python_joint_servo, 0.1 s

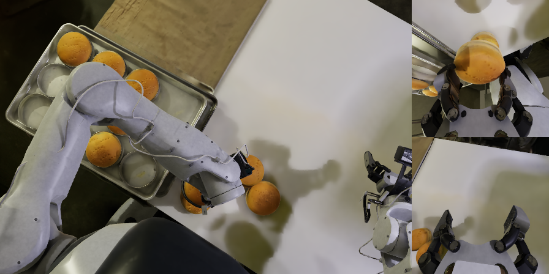R joints 23 -21 -44 -97 8 11 5, 553 -349 179, 78 21 -59, 24 -97 -2, 119. L joints 1 -76 18 -105 -13 54 -67, 236 28 97, -14 10 -98, -56 -83 0, 85. Camera 227 11 1155, 13 8 -99, 52 -85 0
right.servo_j([0.403, -0.372, -0.772, -1.700, 0.143, 0.190, 0.088])
right.gripper.move(0.119)
left.servo_j([0.014, -1.325, 0.313, -1.825, -0.232, 0.943, -1.163])
left.gripper.move(0.085)

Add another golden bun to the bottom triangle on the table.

right.gripper.move(0.120)
left.servo_j([0.060, -1.439, 0.302, -1.681, -0.238, 0.943, -1.159])
left.gripper.move(0.082)
